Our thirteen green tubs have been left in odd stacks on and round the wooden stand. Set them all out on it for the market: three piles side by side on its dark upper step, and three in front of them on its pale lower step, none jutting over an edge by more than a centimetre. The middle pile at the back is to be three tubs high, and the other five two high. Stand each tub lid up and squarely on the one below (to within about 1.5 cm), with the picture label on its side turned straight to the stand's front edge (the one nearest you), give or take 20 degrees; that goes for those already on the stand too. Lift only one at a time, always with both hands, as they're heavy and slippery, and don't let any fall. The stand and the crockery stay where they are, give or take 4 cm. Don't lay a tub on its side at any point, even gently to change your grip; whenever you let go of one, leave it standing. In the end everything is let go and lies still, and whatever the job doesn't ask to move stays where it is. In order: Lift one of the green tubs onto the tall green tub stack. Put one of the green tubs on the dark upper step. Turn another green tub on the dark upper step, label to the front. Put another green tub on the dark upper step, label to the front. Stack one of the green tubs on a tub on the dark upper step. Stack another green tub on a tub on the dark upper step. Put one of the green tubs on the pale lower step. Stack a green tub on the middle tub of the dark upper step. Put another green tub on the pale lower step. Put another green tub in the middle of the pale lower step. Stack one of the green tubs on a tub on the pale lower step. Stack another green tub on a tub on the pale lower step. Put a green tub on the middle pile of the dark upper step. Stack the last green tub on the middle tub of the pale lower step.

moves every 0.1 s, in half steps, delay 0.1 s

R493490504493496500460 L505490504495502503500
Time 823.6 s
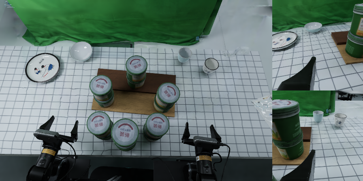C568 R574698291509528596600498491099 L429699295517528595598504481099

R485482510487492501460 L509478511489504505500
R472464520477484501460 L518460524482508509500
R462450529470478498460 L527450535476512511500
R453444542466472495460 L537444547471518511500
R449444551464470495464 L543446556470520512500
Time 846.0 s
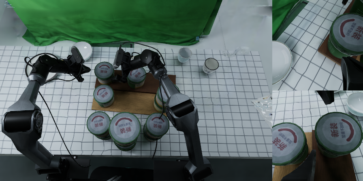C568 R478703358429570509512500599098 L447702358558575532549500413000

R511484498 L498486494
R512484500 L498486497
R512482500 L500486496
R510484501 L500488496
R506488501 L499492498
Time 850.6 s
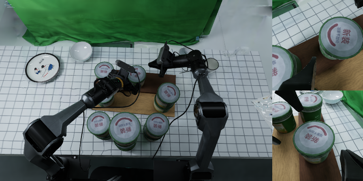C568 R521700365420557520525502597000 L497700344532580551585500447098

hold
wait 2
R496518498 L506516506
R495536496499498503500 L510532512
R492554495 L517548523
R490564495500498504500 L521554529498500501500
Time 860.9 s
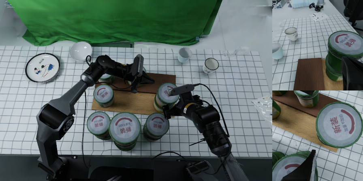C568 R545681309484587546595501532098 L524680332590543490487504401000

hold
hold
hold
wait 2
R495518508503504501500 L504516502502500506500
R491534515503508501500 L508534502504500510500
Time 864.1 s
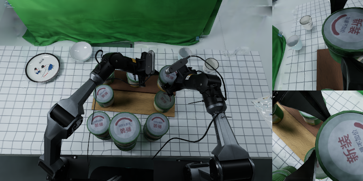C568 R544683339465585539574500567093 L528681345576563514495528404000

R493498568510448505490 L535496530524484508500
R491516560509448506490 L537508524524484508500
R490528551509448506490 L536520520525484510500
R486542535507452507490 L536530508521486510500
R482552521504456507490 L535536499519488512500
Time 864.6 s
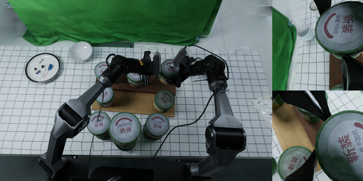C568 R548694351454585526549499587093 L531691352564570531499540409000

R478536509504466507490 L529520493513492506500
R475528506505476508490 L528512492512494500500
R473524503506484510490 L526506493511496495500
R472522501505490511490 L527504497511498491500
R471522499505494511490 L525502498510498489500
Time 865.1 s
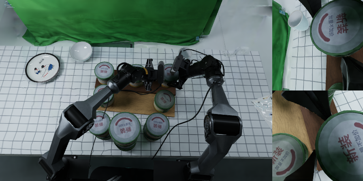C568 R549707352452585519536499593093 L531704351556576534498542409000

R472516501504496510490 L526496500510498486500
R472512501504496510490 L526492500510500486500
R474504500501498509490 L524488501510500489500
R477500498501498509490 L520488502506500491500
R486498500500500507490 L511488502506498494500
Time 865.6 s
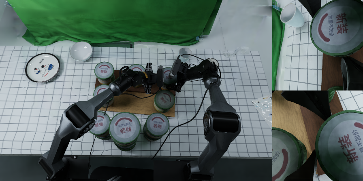C568 R549713352451585519536499593093 L532710351555576535499542409000

R494502502499500506490 L503498505502498496500
R496502500499500506514 L496498505
R496500500499500506506 L489496505
R510494494499502506505 L482492505502498499500
R525484487500500507500 L474482504
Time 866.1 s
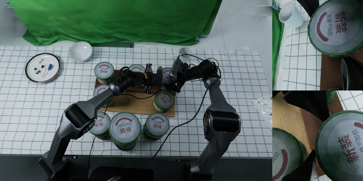C568 R549714352451585519536499593098 L531712350556576534499542409000

R542466480502500511500 L475460506502498503500
R549446476503500512500 L477444505500498504500
R541426474503498517500 L477432505497498507500
R530418476503498517500 L476420503496496509500
R514436484504498514500 L477438505497496507500
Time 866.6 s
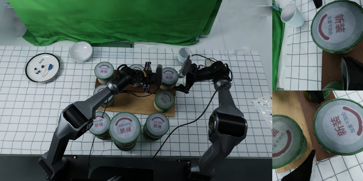C568 R559707349446582521537501593098 L529704350554578532496540409000

R502456492504498510500 L480462506499496506500
R495472496504496507500 L484484505
R495478496503496505500 L487490506
R496478498503498505500 L488492507
R496478498 L488490507
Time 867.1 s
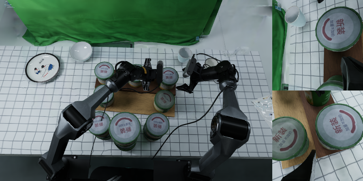C568 R559704348444580521537501593098 L528701350552579531496539408000

R497482499 L490490506
R497488499 L493490504
R499494498 L497490502
L500492500
L500496500
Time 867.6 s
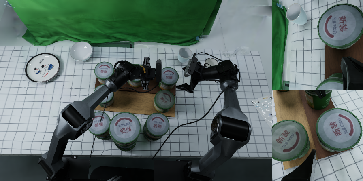C568 R559701348443579522536500593098 L527700351551579533497540408000

hold
hold
hold
R499500484498504501460 L498500489493500497540
R499500468498508501460 L496500479488500496540
R497504443497514502460 L495502458478502495540
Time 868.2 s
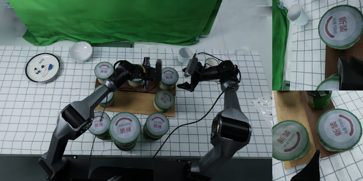C568 R559700346443579522537501593074 L527699350552579532498539408021

R497508428498520501460 L494508442471504495540
R498510440498518501460 L495512447473506496540
R498514437500520500466 L497516443475508497538
R498516433500524500481 L499518439473510498522
R496518427500524500500 L500520433473510498508
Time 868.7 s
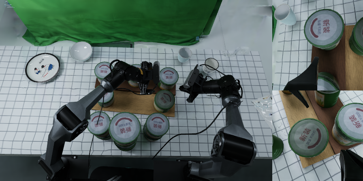C568 R557700331445578528548502588000 L525699340555582517497522403097

R499514453500518500500 L501516452480508498500
R501514461500516500500 L503516456483506499500
R501514464502516499500 L505516459485506498500
R501516461502516499500 L504516457485506498500
R500516467500516500500 L504516462485506498500
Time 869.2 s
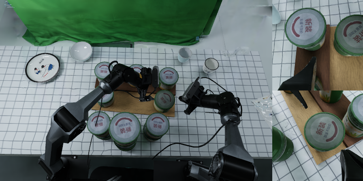C568 R556702320448578535556501583000 L525701332557582506496511401098

R502514473500514500500 L505514466487506499500
R504510483500510500500 L504510473490506499500
R503510486500508500500 L504510476493506500500
R504512488500508500500 L504510476493506500500
R502512485500510500500 L504512473493506500500
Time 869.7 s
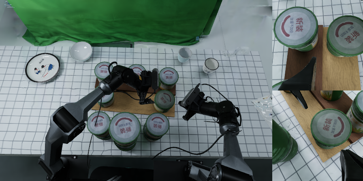C568 R556702316449577538560500580000 L525702329558582501495505400098

R502512485499510498500 L505512471490506499500
R502512485499508498500 L505512471490506499500
R502512489499508498500 L506510475493506500500
R503512493 L506508480496504500500
R503510498 L505508482
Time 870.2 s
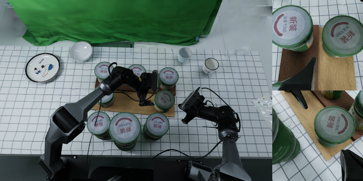C568 R555703313450577540562499578000 L525703327558582498494502400098

R503508498 L505508485
R503508498 L504508488
R502510499 L504506488
R503508501 L504506491
R503504501 L503504493
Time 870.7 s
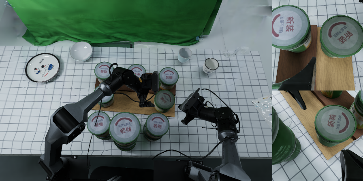C568 R556704313451577541564499577000 L526703325558582497493501400098

L501502497
hold
hold
hold
R496518500 L509518499498502494500
R493536504 L518534498498502489500
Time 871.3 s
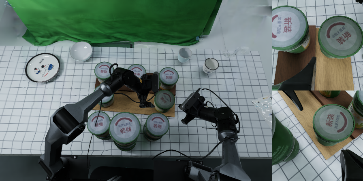C568 R556704313452577541564500576000 L526704325558581495492500400098

R490554506 L531548500499500487500
R489564509 L538556504499498484500
R489560509 L545554504499498487500
R488552510 L549546502500500488500
R488534510 L546534502500500493500
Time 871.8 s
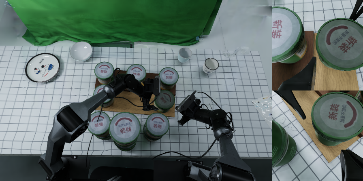C568 R554714314452577542566500575000 L532711324565576494491500400098

R485522510 L543524504501498494500
R486512509501496502500 L530512502501500494491
R485506507 L523508495501500497491
R484500505 L523500483500504496460
R484494505501496502500 L529492475500504496460
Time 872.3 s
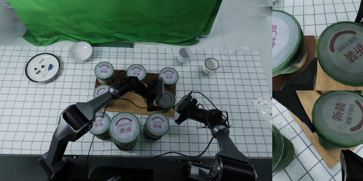C568 R552717316452577542565500576000 L537714324568573495491501400095

R490490506504496502500 L530482476500504493460
R491484508 L533470477502504492490
R491466508 L533452477504504491490
R494450509 L534434479504504491490
R485428507505496504500 L526412477504504491490
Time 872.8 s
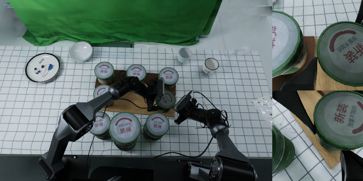C568 R552717316452577541565500576000 L537714324568574495491501400095

R475414506508492505500 L516392476502502489490
R455398507509484506500 L495372477500498488490
R437384509510478508500 L475362480501496490490
R419376521509474511500 L456356490502488489490
R407374528509474511500 L442358499502482489490
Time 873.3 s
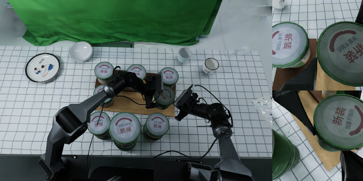C568 R546700318448576540560498580000 L531699325567574499496502400095

R397382539508474509500 L432368508501476487490
R391394548506474510500 L425382517500472488490
R396416549505478511500 L432404520501472490490
R404432547502480511500 L442420520501474490490
R411440542502482511500 L449430520501476490490
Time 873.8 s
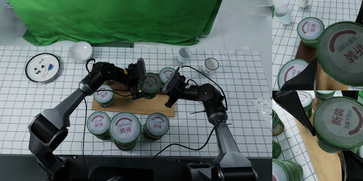C568 R529683328440572534547497588000 L513682332567573512516502401095

R434454527503488508500 L475442509501486490490
R432458527504488510500 L474446512502486489490
R425456531504486510500 L467446519504482491490
R411452540504484510500 L453442527505478490490
R429456526505488508500 L473446517505484490490
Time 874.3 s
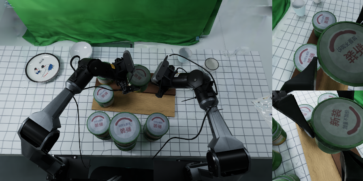C568 R518679335436571529540499591000 L501678337564574521529501404095

R426458525505490508500 L471450518505484490490
R419460530505488511500 L466452524505482490490
R405458537505486511500 L452452533505476490490
R424462522505488511500 L471454521505484490490
R423462520505488511500 L471456521505484490490
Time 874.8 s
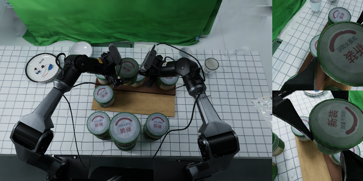C568 R508676343434570527537499593000 L490675343561574528541501409095

R415464523505486511500 L465458527506482491490
R401462530506486513500 L451458535506476491490
R421466517505488511500 L470460524508482490490
R419468514503490512500 L470466524508484490490
R411470516504488514500 L464470530508482490490
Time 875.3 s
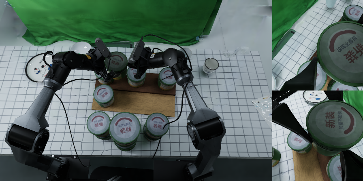C568 R495676351430568523532500595000 L478674349557574536553501415095

R400470525505488516500 L454470539509478492490
R397480525508490516500 L450482541511478491490
R398490522506490517500 L453492542511478491490
R418504509507492515500 L471506533511484491490
R436510500506494513500 L490510525512490493490
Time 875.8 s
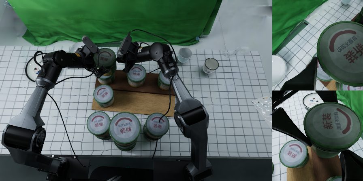C568 R483679359427565521529501596000 L466678355551575542564500423095

R456510490505494511500 L507508519512496493490
R463506486506494510500 L515506516512498493490
R464504485506494510500 L517504515512498493490
R466502484508494509500 L519502514512498493490
R469496484507494507500 L517498513510500494490
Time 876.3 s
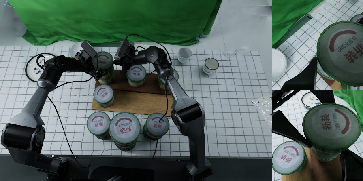C568 R480688361426563521529502596000 L464687356550574544566500425095

R473496484503494505500 L515502512507500496490
R481502486501494502500 L506510510502500499490
R489508490500496500500 L499518510498500501490
R497506492 L498516511500498500514
R504502495 L496516509501498502505
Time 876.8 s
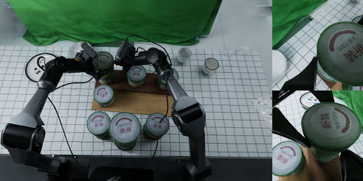C568 R480690361425562523530501595000 L464687356551573546567500425095

R512492497 L483508499
R518484498 L471498488
R518464498502498503500 L461476475
R517444497503498505500 L454456468
R514422496505498508500 L458440467
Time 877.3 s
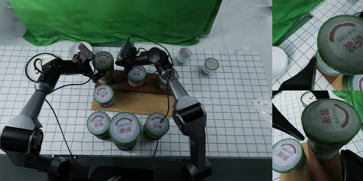C568 R482690361425562521529502596000 L461686354550573546567500426098

R514408496506498510500 L465436470
R510426496507498507500 L478454483
R507452496505498504500 L485474495
R502472496 L489490502
R502480496 L489494505
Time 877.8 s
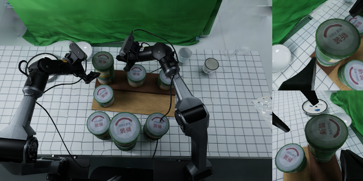C568 R484680361422559522529502596000 L457678349551573545566500425098

R502480496 L489494505
R502482499 L490494506
R502484499 L493494504
R502488499 L495496503
R502494499
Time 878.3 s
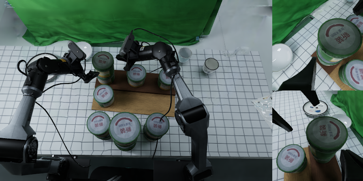C568 R484678361422558522528501596000 L455677349550573546567501426098

hold
hold
hold
R505508485497500495540 L497512488497502499460
R507516470496498490540 L491526475497502499460
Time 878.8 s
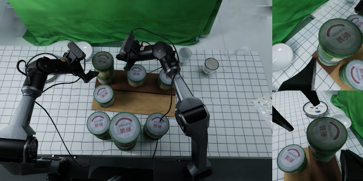C568 R484677361422558522528501596011 L455677349550573546567501426084

R506534446492496484540 L485546457496506498460
R501550431490494480540 L484558449496508498460
R494546442492494484540 L488546463500506496460
R489550445495494484538 L489544464501504494465
R487556446497496483521 L488546463502502496481
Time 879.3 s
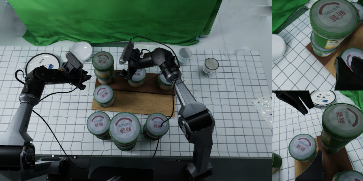C568 R486682350427567516525504597084 L452685341553574542565497424011

R486558445497496483508 L490548461502502496500
R482564442497496483500 L490550461
R481566444498496485500 L490550461502500496500
R480562446500496486500 L491548463
R486544466501498490500 L494532475
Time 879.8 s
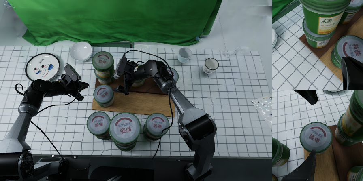C568 R483693338435575512522504598098 L449694332555573541564495423000

R489536471502498492500 L495526482502498496500
R490534473501498494500 L494524483
R490536473501498494500 L495526482
R488534474501498494500 L497526483
R489528479501498494500 L498522485
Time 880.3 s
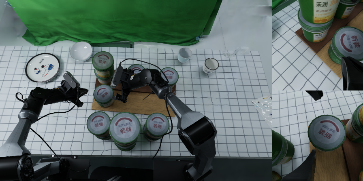C568 R481699332438578510520503598098 L448700328556571542564495424000

R493520485 L497514492
R494518487 L497512492
R494520487502498496500 L497512492500498500500
R494522487 L498516489
R493522485 L498516489
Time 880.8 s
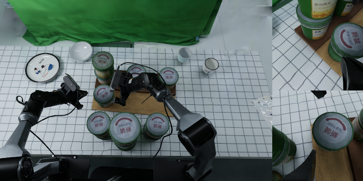C568 R481702329440579510519502598098 L448702326556571543565495424000

R493522485502498496500 L498516489502498499500
R495516489 L499512491
R496512493 L500510496
R497510495 L501506497
R498510497 L501506497
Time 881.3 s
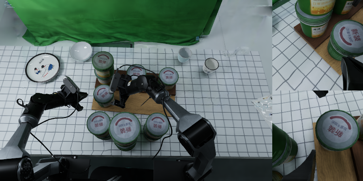C568 R480703328440580510519502598098 L447703325556571544565496424000

R498510497 L501506497
R498510497 L501506497
R498508497 L501506497
R498506497 L501504497
hold
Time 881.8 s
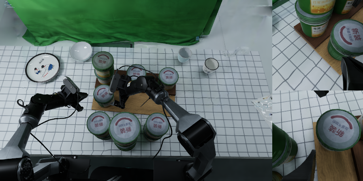C568 R480704327441580510518501598098 L447704325555571544566496425000

hold
hold
hold
R491516501500500504500 L503516501
R482532502501498509500 L506532501500498500500
R472546504501498513500 L510550501
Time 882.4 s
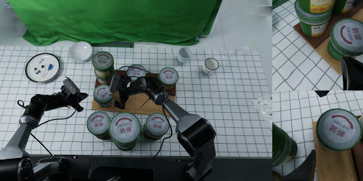C568 R479705327440579511518500598098 L447704325555570545566496425000

R463556505501500516500 L513566501
R455554507500500514500 L514566503
R450546508499500513500 L514560503
R453534508499502510500 L517542504
R456524509498502508500 L517530504
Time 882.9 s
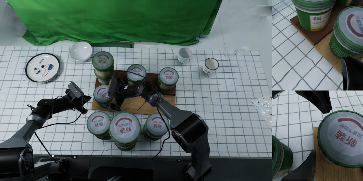C568 R472715328433573511516500599098 L450715326554570546567497426000

R467510507499502506491 L518518503
R478502502498500504491 L519512500
R477492491499496506460 L519506497495502496500
R470484483497494507460 L519502497497504495500
R467474485501494509460 L515496498497504495500
